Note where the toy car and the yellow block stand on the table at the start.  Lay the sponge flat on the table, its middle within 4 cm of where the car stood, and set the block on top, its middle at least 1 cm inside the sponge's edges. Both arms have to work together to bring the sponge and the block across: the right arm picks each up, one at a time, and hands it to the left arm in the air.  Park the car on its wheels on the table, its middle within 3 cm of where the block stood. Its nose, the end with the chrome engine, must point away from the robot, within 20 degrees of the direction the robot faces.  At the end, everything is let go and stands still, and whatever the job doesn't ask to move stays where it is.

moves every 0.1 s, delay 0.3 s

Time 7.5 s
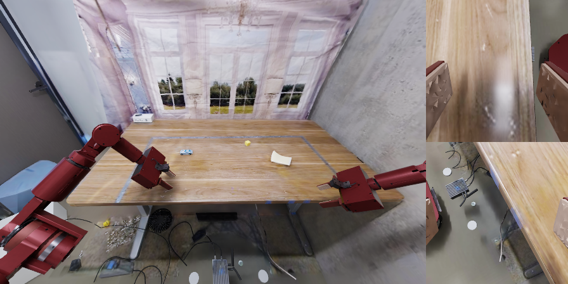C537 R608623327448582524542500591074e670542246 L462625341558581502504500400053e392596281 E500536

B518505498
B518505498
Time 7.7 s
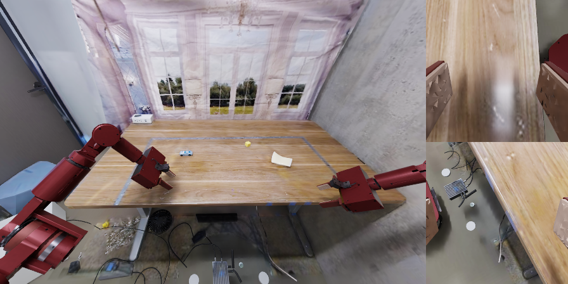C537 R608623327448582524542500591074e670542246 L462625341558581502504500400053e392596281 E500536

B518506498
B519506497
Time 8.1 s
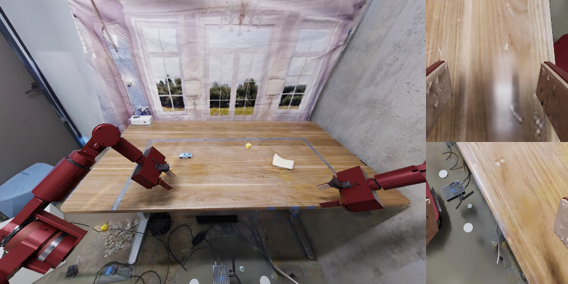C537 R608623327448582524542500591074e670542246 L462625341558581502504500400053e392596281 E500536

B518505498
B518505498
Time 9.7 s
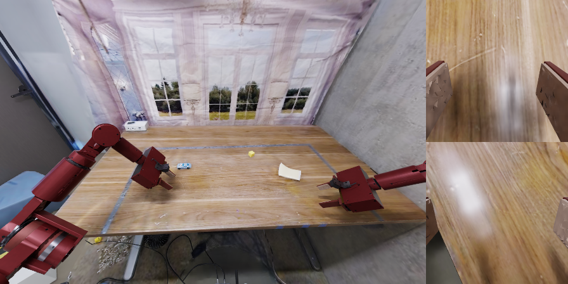C537 R608623327448582524542500591074e670542246 L462625341558581502504500400053e392596281 E500536

B518505497
B519505497
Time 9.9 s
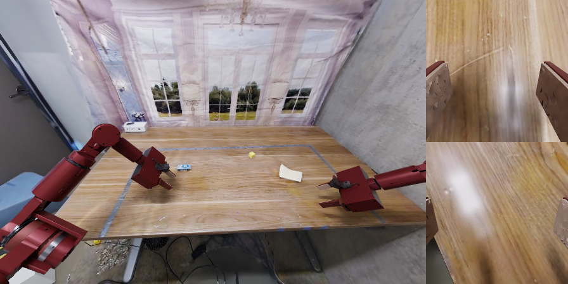C537 R608623327448582524542500591074e670542246 L462625341558581502504500400053e392596281 E500536

B519505498
B519505498
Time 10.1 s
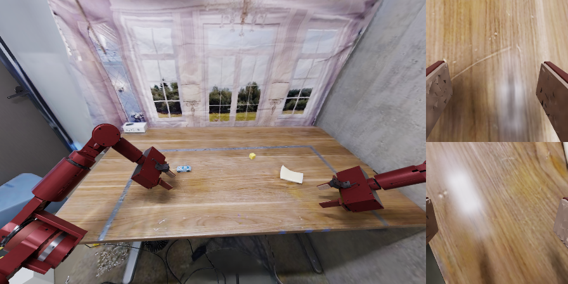C537 R608623327448582524542500591074e670542246 L462625341558581502504500400053e392596281 E500536

B518506498
B518506498
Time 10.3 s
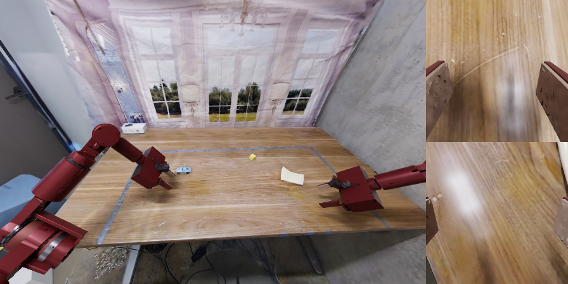C537 R608623327448582524542500591074e670542246 L462625341558581502504500400053e392596281 E500536

B518506498
B518505498
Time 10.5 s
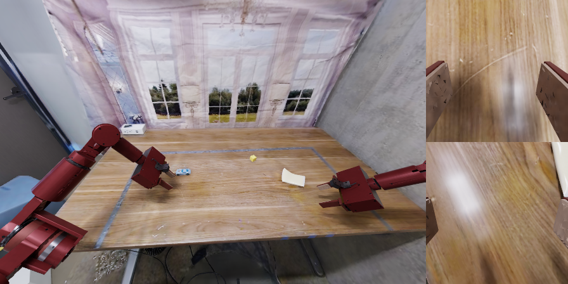C537 R608623327448582524542500591074e670542246 L462625341558581502504500400053e392596281 E500536

B518505498
B518505498
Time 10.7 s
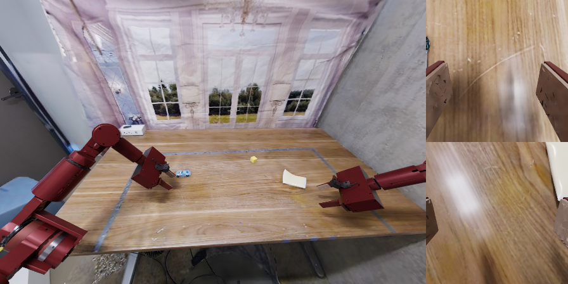C537 R608623327448582524542500591074e670542246 L462625341558581502504500400053e392596281 E500536

B518505498
B519505497
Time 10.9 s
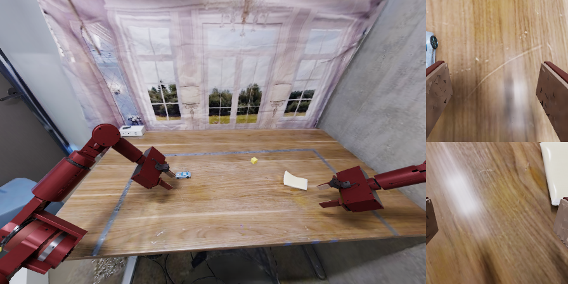C537 R608623327448582524542500591074e670542246 L462625341558581502504500400053e392596281 E500536

B519505497
B519505498
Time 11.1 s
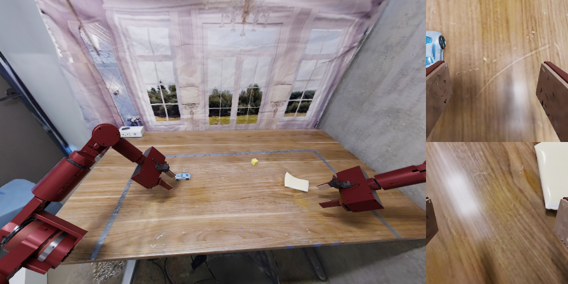C537 R608623327448582524542500591074e670542246 L462625341558581502504500400053e392596281 E500536

B518506498
B518506498
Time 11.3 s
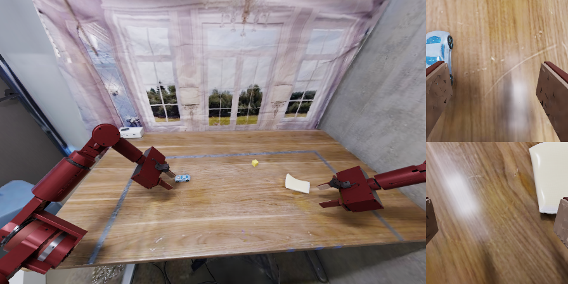C537 R608623327448582524542500591074e670542246 L462625341558581502504500400053e392596281 E500536

B518506498
B518505498
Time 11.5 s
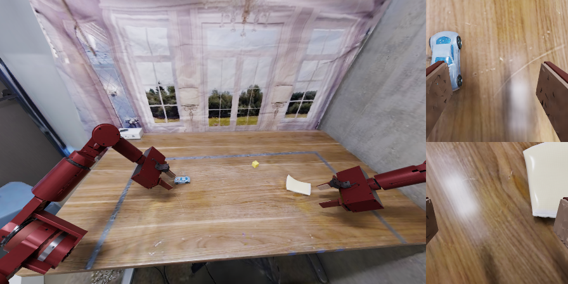C537 R608623327448582524542500591074e670542246 L462625341558581502504500400053e392596281 E500536

B518505498
B518505498
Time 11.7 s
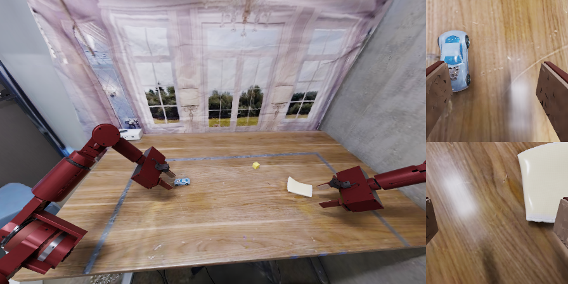C537 R608623327448582524542500591074e670542246 L462625341558581502504500400053e392596281 E500536

B518505497
B519506497
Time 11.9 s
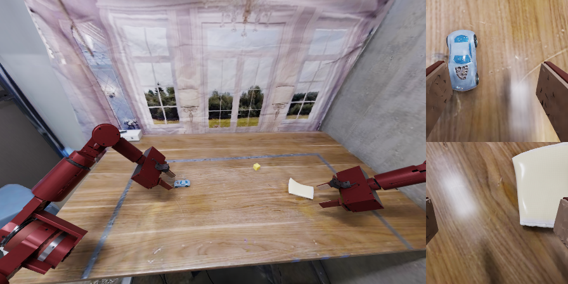C537 R608623327448582524542500591074e670542246 L462625341558581502504500400053e392596281 E500536

B519506498
B519506498
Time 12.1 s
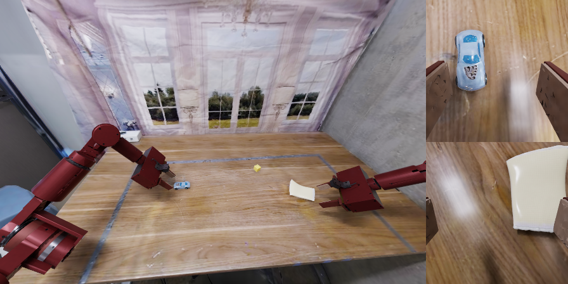C537 R608623327448582524542500591074e670542246 L462625341558581502504500400053e392596281 E500536

B518505498
B518505498
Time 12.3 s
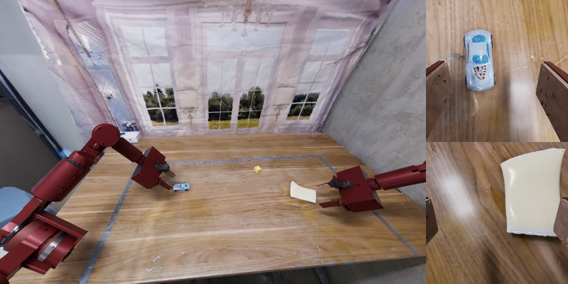C537 R608623327448582524542500591074e670542246 L462625341558581502504500400053e392596281 E500536

B518505498
B518505498
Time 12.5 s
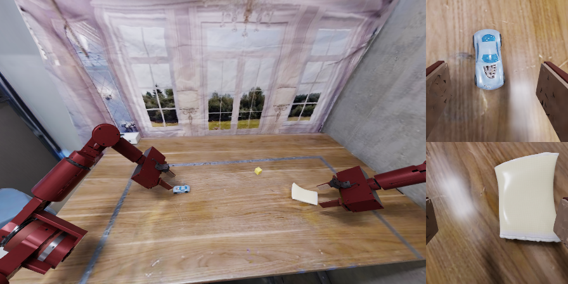C537 R608623327448582524542500591074e670542246 L462625341558581502504500400053e392596281 E500536

B518506498
B518506498
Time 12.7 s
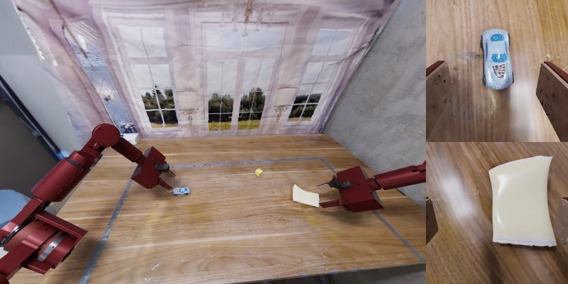C537 R608623327448582524542500591074e670542246 L462625341558581502504500400053e392596281 E500536

B518506498
B514504498
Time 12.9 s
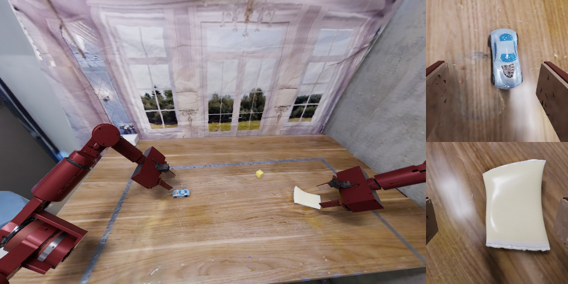C537 R608623327448582524542500591074e670542246 L462625341558581502504500400053e392596281 E500536

B509503499
hold
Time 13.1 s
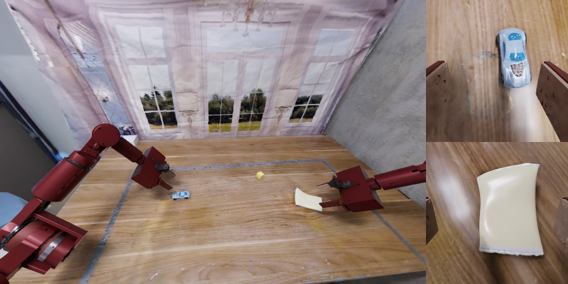C537 R608623327448582524542500591074e670542246 L462625341558581502504500400053e392596281 E500536

hold
hold
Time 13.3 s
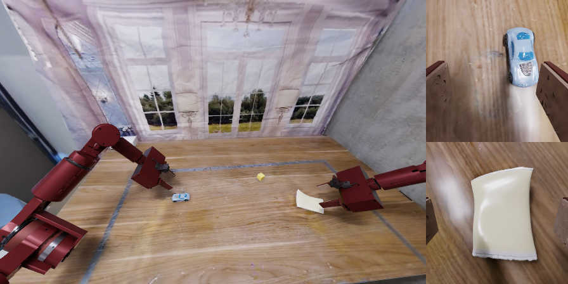C537 R608623327448582524542500591074e670542246 L462625341558581502504500400053e392596281 E500536

hold
L505502491500497500500
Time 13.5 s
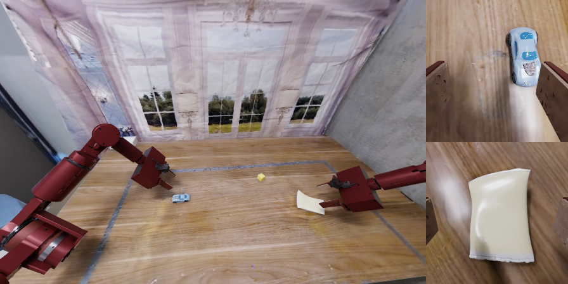C537 R608623327448582524542500591074e670542246 L462625341558581502504500400053e392596281 E500536

L511504482499494501500
L513507478499494502500
L513505478500494502500
L507503488500496501500
